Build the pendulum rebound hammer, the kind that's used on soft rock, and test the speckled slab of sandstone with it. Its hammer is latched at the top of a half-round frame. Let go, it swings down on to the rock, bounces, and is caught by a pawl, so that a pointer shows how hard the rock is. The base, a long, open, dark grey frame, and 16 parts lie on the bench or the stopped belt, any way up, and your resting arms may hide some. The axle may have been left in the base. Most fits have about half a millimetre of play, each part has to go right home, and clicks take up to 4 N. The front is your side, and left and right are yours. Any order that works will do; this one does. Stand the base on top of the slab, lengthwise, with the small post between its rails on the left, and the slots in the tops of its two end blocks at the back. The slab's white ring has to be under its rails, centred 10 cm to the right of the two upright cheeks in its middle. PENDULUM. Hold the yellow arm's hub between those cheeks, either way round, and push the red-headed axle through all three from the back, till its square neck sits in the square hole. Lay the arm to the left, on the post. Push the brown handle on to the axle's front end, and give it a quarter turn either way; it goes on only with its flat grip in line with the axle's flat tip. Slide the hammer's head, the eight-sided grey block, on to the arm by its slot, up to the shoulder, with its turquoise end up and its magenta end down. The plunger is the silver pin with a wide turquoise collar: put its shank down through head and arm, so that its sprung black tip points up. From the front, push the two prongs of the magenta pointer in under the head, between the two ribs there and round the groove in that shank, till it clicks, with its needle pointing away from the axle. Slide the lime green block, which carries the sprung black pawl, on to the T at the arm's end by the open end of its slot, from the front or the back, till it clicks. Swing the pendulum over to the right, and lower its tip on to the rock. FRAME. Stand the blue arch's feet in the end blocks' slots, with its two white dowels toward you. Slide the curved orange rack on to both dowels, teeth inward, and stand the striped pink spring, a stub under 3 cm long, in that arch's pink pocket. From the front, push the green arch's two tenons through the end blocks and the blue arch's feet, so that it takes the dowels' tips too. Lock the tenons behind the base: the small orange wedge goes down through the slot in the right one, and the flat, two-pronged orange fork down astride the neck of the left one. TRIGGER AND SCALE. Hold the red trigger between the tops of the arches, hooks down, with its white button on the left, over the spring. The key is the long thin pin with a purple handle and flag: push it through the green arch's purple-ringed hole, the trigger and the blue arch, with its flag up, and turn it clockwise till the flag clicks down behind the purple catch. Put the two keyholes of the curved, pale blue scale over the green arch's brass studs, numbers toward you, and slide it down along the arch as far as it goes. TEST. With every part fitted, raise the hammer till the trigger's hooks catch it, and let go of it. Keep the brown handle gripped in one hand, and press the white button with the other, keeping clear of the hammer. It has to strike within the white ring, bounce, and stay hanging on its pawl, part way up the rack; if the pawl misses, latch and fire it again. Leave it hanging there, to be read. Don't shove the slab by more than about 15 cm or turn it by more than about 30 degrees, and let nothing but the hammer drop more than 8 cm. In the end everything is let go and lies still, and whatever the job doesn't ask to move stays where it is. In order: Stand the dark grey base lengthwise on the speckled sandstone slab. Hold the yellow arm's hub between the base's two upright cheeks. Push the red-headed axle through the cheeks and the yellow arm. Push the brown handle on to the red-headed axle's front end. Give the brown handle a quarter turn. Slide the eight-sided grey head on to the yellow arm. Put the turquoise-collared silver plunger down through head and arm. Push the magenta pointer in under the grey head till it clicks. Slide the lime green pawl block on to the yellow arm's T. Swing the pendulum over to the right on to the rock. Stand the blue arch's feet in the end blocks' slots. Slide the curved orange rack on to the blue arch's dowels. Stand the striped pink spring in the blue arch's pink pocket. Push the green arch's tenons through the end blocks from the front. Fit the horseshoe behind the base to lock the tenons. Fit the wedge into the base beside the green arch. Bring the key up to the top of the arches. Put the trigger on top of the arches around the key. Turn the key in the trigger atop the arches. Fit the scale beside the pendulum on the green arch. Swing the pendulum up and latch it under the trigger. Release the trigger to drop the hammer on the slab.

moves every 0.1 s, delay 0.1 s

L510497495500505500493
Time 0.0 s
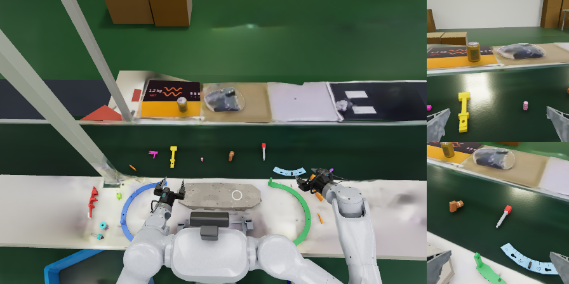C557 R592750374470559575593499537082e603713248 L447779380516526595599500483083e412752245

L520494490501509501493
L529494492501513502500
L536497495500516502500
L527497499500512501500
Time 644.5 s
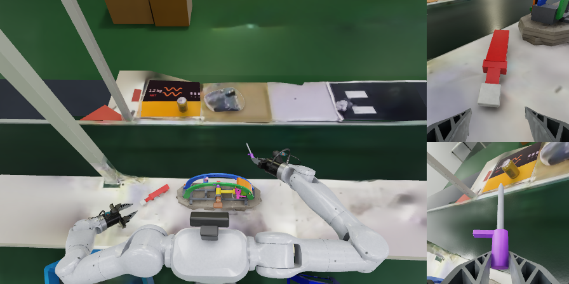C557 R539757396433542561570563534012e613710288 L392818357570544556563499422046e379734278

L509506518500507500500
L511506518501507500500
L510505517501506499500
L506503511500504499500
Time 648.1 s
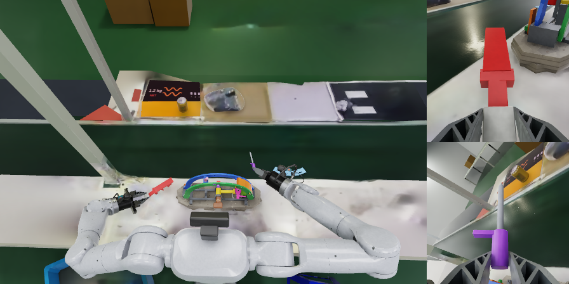C557 R539756382431528566554581522012e611691284 L408813373579541545550498414026e381739287

R501502486498501503490 L511493510500501498490
R501502490499501502490 L509494507
R500502490499501503490 L510494507501502499490
R498501487498502504490 L512493507
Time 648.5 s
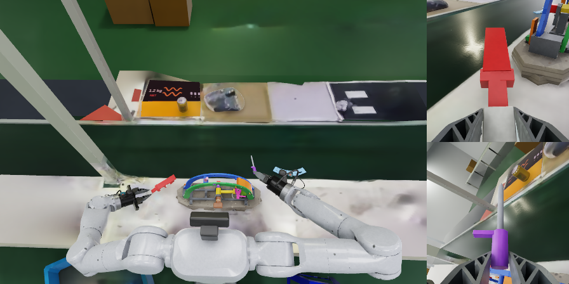C557 R539756378430525567550584521012e611688283 L411811376580540544549497413026e381740289

R498502485498502504490 L513491509501502498490
R498502485498501504490 L512492508
R498503486498501504490 L511492509500501498490
R498502486498502504490 L512492508500502498490
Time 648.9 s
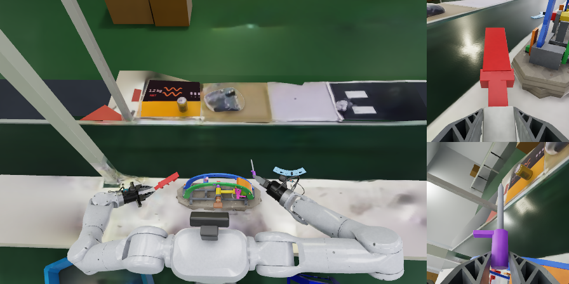C557 R538756372430522568545587518012e610685283 L415808379582538543548497412026e382740290

R498502485498502505490 L512492508
R499502489499501503490 L510494506501502499490
R497503490499501503490 L510493506
R493503489499501504490e500498505 L511492506501502498490
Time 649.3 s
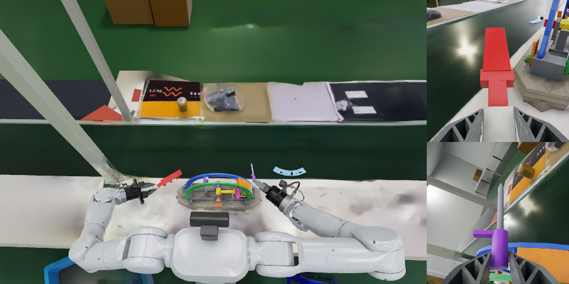C557 R537757368430519569541590516012e610684283 L419806381583537541546496411026e382741292

R491504487498501504490e500500506 L512491507
R491504487498500504490 L512492508500502499490
R491503487498501504490 L513491507
R491503488498501505490 L513490507501502498490
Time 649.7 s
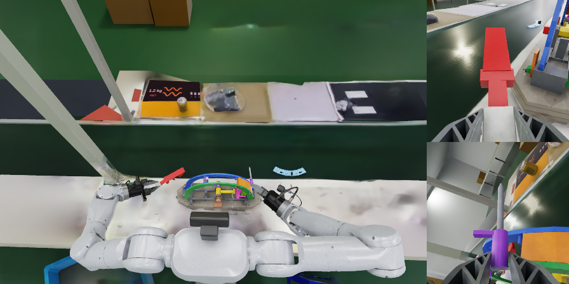C557 R534758363430517570536592514012e610685284 L424803384585536539544496410026e382742293

R490503487498501505490 L512491507
R493503491499501503490 L509494506500502499490
R492502491499500503490 L510493505
R491502490499500504490 L511491505501502499490
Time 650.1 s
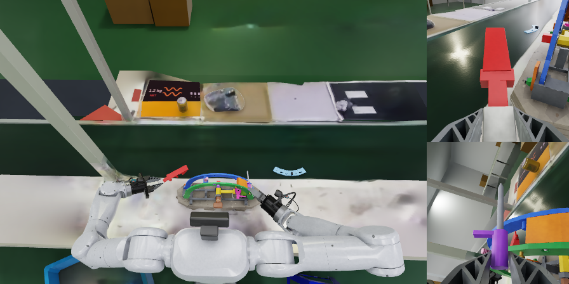C557 R531758359430515570532594512012e610687285 L427800386586535538542495409026e383742295

R489503488499501505490 L513490505
R489503488498501505490 L513490506500502499490
R489503488498501504490 L513491506500503499490
R489503488499501504490 L512490506501503499490
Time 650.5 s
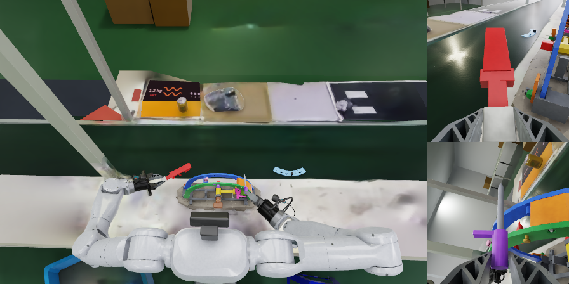C557 R527759355431512571527596511012e611690285 L432797389587534535539495408026e383742296

R489503488498501505490 L512490506
R492502491498500504490 L510492504
R492502491499500503490 L510492503500502499490
R490503490499501503490 L511491503
